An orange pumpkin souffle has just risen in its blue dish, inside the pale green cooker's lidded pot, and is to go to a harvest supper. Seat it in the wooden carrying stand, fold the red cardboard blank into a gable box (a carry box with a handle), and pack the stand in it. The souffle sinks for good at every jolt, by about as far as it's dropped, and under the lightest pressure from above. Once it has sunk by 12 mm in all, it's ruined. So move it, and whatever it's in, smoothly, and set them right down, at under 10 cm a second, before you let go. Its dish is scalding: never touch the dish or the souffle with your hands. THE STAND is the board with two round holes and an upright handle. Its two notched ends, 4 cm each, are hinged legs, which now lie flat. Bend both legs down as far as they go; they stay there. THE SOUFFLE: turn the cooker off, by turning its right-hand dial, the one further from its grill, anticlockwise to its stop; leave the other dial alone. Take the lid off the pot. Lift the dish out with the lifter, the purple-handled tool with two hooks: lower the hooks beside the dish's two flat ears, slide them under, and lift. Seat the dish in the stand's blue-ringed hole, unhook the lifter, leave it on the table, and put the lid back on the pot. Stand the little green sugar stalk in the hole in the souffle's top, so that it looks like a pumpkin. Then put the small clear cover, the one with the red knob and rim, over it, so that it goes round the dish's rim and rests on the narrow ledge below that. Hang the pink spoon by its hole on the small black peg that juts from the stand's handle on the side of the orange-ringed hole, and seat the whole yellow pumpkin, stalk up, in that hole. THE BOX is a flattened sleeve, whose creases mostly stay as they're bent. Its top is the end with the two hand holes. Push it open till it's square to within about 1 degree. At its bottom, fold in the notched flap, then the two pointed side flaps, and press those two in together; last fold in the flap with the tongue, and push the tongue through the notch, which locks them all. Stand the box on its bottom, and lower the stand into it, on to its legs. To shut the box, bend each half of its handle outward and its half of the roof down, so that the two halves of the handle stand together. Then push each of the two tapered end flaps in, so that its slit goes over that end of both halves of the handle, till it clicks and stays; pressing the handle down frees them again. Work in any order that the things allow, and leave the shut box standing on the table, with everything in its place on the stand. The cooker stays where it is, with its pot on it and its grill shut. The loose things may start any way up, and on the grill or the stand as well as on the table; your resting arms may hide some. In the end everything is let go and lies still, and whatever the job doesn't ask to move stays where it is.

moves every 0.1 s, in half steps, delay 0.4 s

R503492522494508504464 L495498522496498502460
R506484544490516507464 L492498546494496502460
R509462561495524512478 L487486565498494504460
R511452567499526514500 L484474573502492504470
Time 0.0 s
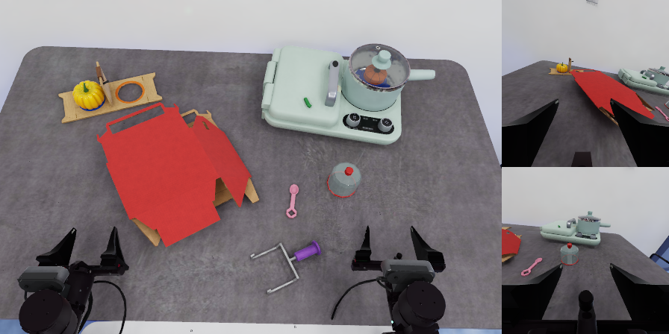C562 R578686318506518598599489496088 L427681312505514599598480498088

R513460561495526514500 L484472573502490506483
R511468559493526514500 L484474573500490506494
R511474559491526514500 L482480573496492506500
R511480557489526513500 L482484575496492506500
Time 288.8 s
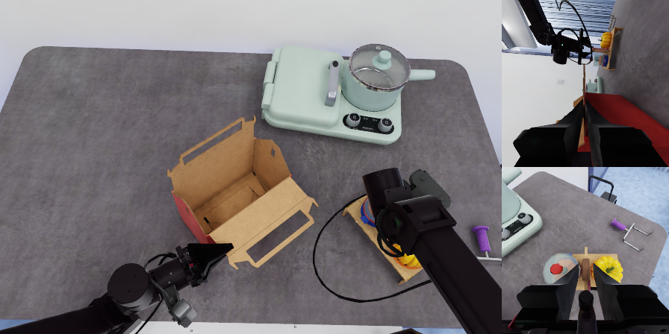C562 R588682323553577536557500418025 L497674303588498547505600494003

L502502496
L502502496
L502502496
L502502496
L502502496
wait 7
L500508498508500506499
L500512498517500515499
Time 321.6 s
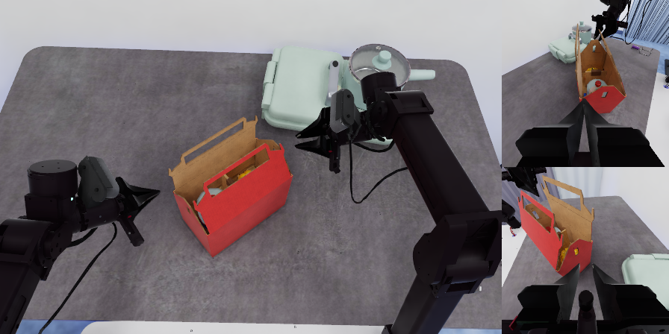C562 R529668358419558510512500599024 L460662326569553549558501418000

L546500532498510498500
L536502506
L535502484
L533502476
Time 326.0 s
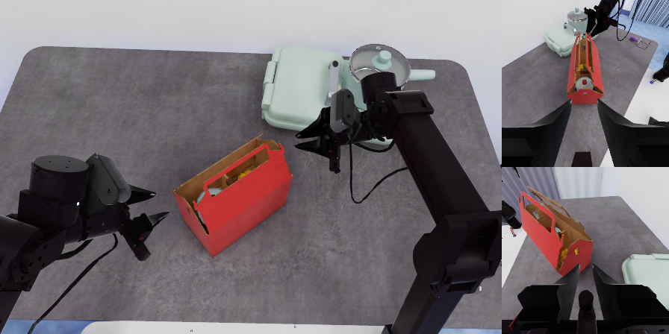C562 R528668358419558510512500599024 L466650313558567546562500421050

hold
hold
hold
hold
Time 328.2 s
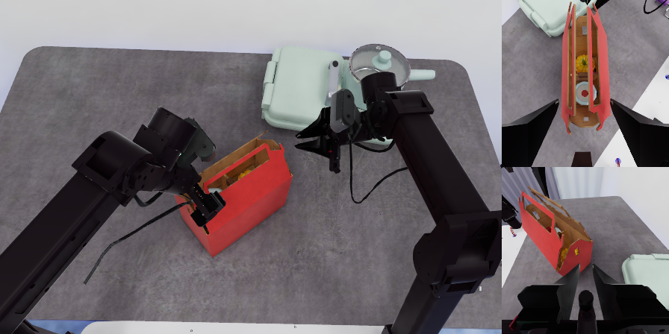C562 R528668358419558510512500599024 L483661328536589528562501421087

L502522498493498510500
L500516496494500508500
L498516496494500506500
L500518496494500508500
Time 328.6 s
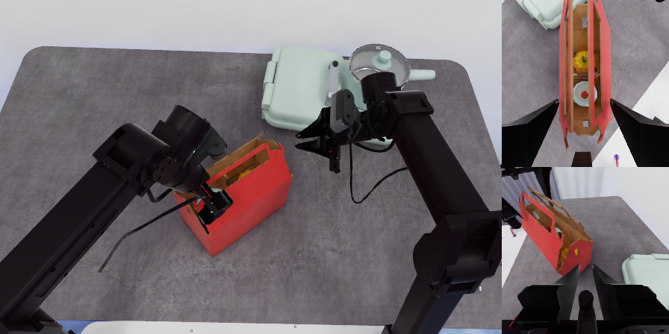C562 R528668358419558510512500599024 L485664328530592524562500421087

L500522496494500508500
L500516494494500506500
L498512494496500504500
L498510494
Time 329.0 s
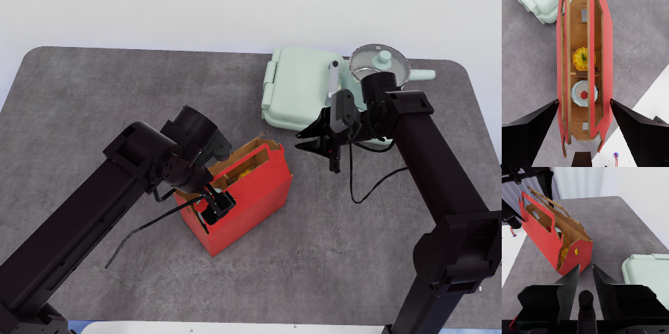C562 R528668358419558510512500599024 L485667329527594522562501422087

L498510494
L498508494
L498508496
L498510494
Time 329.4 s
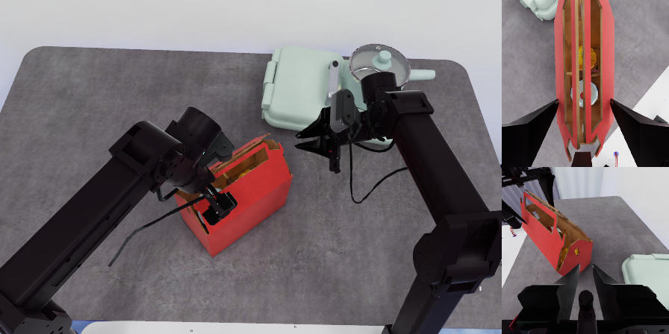C562 R528668358419558510512500599024 L485668329525594521562501421088

L498510494
L498508496
L498508496
L498508496
L498508496
L498508496
L498508496
L498506496
L498506496
L498506496
L498504496
L498504496
L498506496
L498506496
L498504496
L498504496
L498504496
L498504496
L498508496498500502460
L498510496498500502460
L500512496498500502460
L502512498498500500460
L502512498498500500460
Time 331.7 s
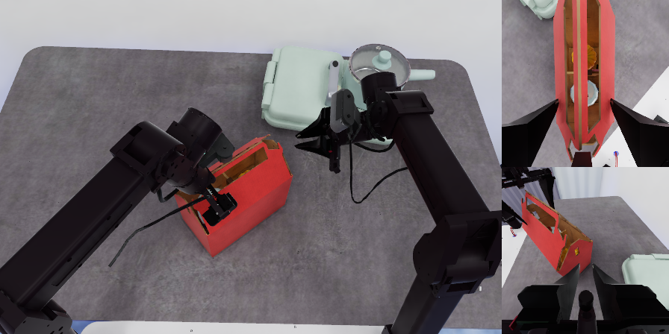C562 R528668358419558510512500599024 L485669328525595520562501421082

L502512498498500500472
L502512498500500498490
L504504502502500496495
L506500504
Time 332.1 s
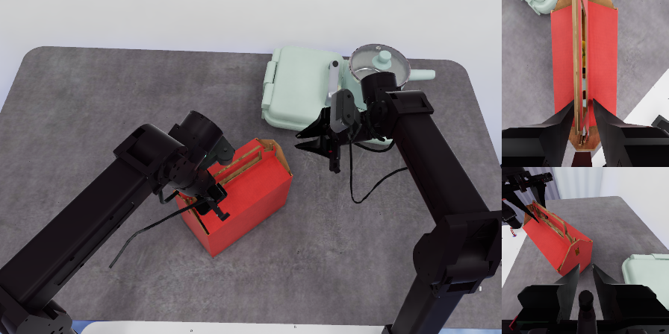C562 R528668358419558510512500599024 L485671328523595520562501422020

L506502504
L508500504
L508498504
L506496504
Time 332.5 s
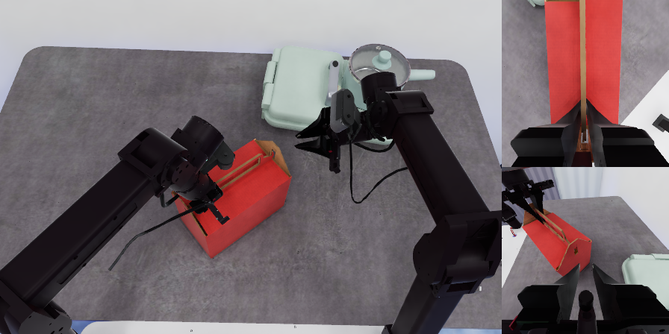C562 R528668358419558510512500599024 L484674327522596518562500422006

L506496504
L508496504
L506496504
L506496504
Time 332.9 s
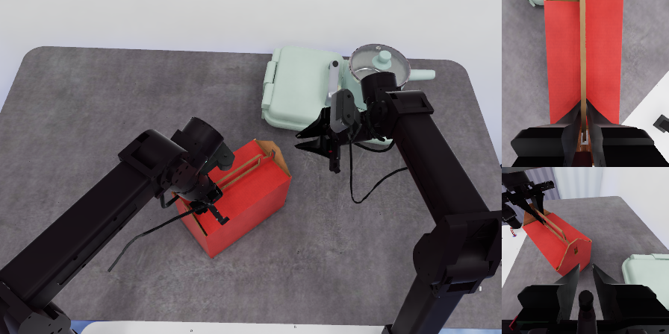C562 R528668358419558510512500599024 L484675327522596518562500422005

L508496504
L508496504
L506496504
L506496504
L506496504
L506496504
L506496504
L506496504
L506496504
L506498504
L506498504
L506498504
L506498504
L506498504
L506498502
L504498502
L504498502
L504498502
L504498502
R500500500500500500475 L504498502502500500517
R500500500500500500475 L504498502502500500517
R500500500500500500490 L500500498500500500512
L490504491
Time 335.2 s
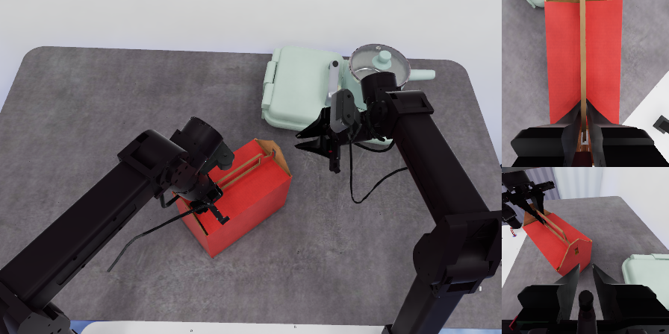C562 R528668358419558510512500599024 L485675328523596518562500422005

L488504491496500506500
L488504491496498506500
L488504491496500506500
L488504491496500506500
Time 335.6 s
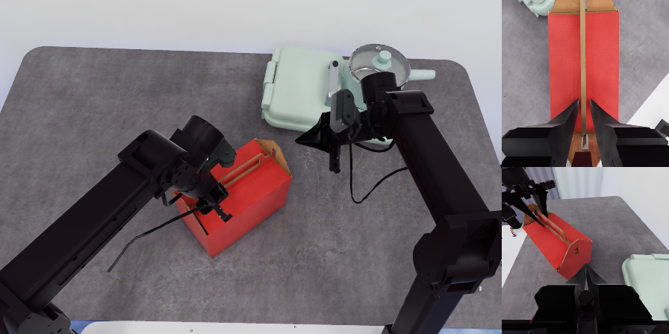C562 R528668358419558510512500599000 L487674329526594521562500422021

L486504491496500508500
L485484487502500502500
L481462485506500494500
L475442479513500487500
L471434476517500481500
L477458479511500489500
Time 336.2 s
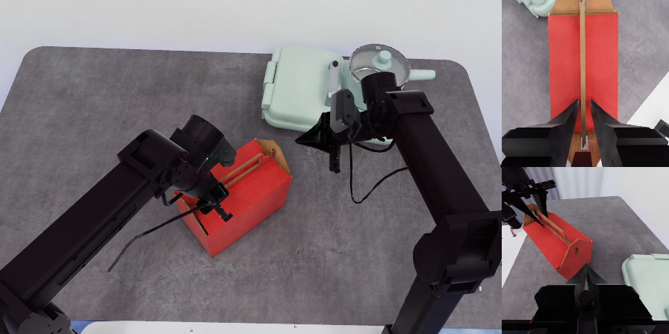C562 R528668358419558510512500599000 L487673329527594521562500422021

L465480472513500487500
L448494457517500481500
L436490451523500475500
L440488453525502473500
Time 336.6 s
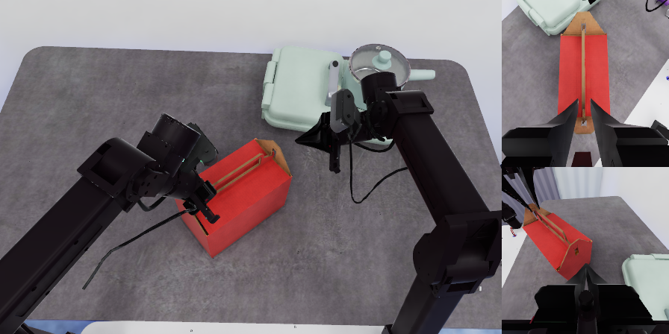C562 R528668358419558510512500599000 L484663327536589529562500422021

L463498472515502485500
L483516485513502485500
L489536489517502479500
R483500485 L500542498517500483500
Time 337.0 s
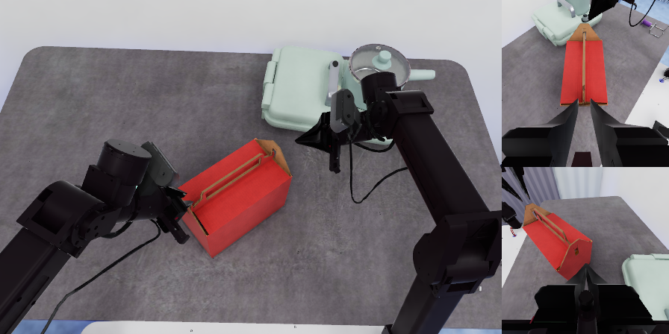C562 R528668358419558510512500599000 L474659319551576541563500422021

R466502470 L517532515515500485500
R462504468 L521518521508500492500
R467506474500500500500 L519508517
R475506481 L517502513
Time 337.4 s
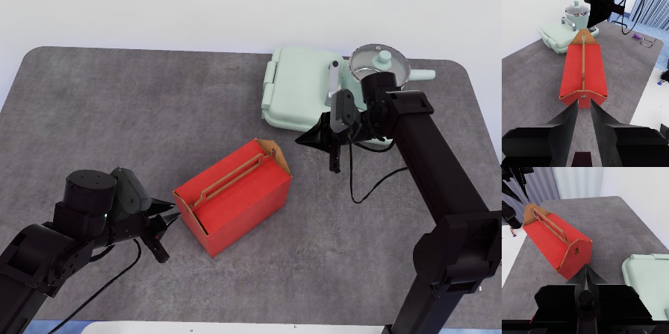C562 R528667357419558510512500599000 L471663316561563548562500422021

R481506487 L511506515
R485506489 L507508512
R485508489 L505508512498494504500
R486510491 L505510510498496504500
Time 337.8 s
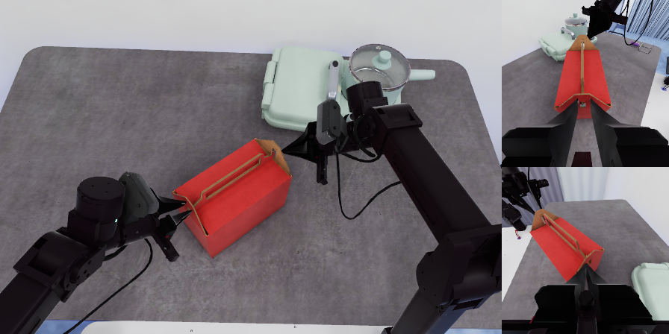C562 R521667351418556508509500600000 L475666319565557550561500421021

R490510493 L504510508
R492510496 L502510506
R494510498 L500510506
R494510498 L498512504
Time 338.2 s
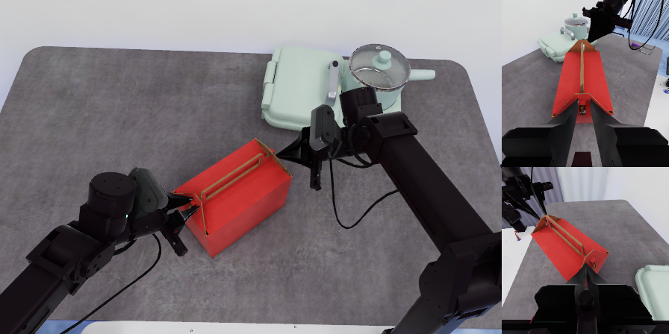C562 R518668348418556509510499599000 L478667322565557550561500421021

R494510496 L498512502498496504500
R496510496 L494510498498496504500
R496508496 L492510496498496504500
R502506500 L485506489496496506500
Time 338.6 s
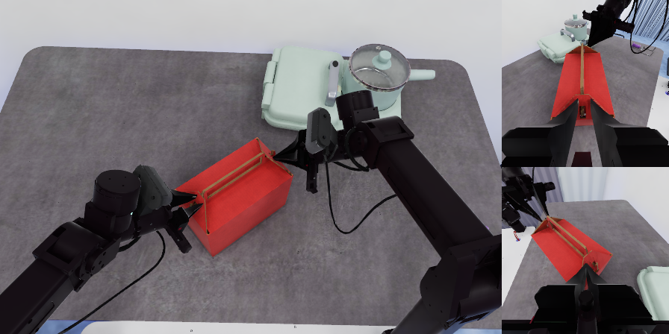C562 R517668348418556510511499599000 L480667323566556551561500421021

R510502505 L477502483496496506500
R521496515 L465496476496496506500
R527490521 L461492472496498506500
R535488528 L460492464496500506500
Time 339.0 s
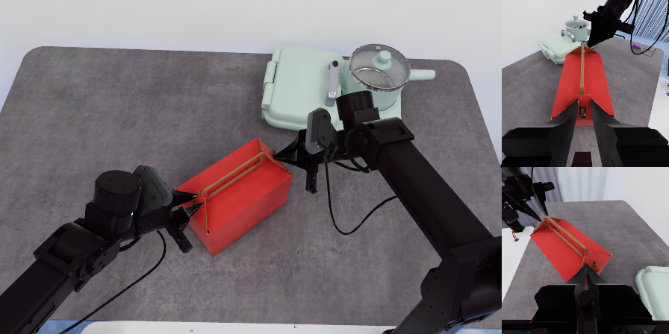C562 R517668348418556511511498599000 L480667323566555551561500421021

R533488526 L462492464496500504500
R529490522 L466494468496500504500
R523494515 L471498472496500506500
R517498511 L477502479496500506500
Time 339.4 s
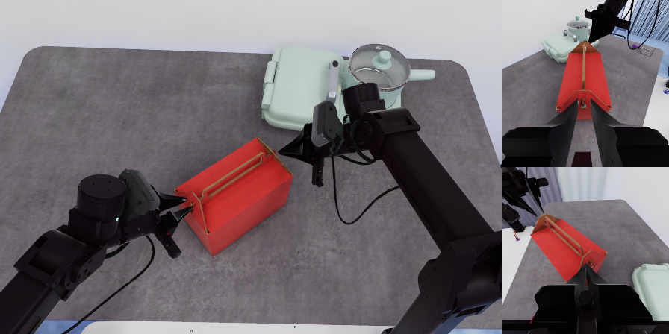C562 R520666351418557510511499599000 L474664319565556552562501422021

R514498509 L481502481496500504500
R512498509 L483502483496500504500
R512500509 L483502483496500504500
R511500511 L485502483496498504500
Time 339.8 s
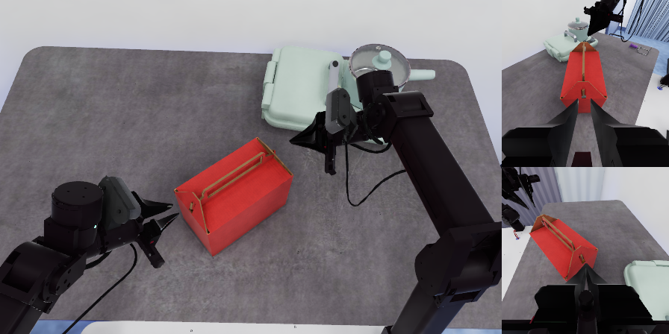C562 R525663355418557510511499599000 L469661315565555552562501422021

R511500511 L485502483496498504500
R512500509 L485502483496498504500
R508504504 L487506487496500506500
R504506502 L492508492496500504500
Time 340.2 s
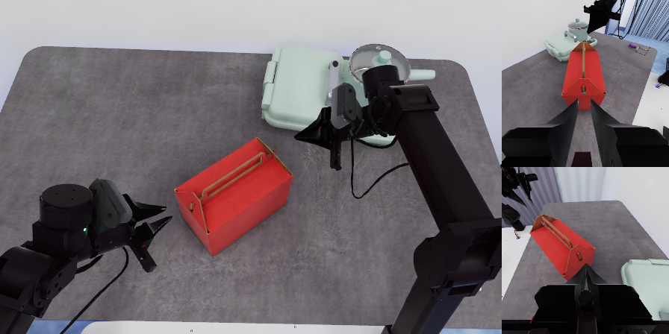C562 R527662357418557509511499599000 L467660313565555552562501421021

R500506502 L494508492496500504500
R500504502 L494508492496498504500
R500506502 L494508494496498504500
R500506502 L494508494496498504500
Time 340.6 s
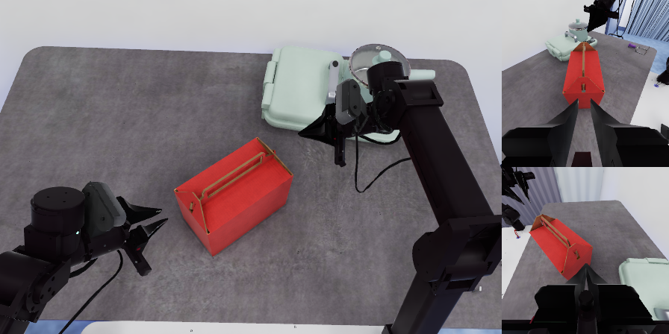C562 R529661358418557509511499599000 L465659312565555552562501422021

R500506502 L494508494496498504500
R500506502 L494508494496498504500
R500506500 L494508494496498504500
R500506502 L494506496
R500504500 L496504498
R502504500 L498502498
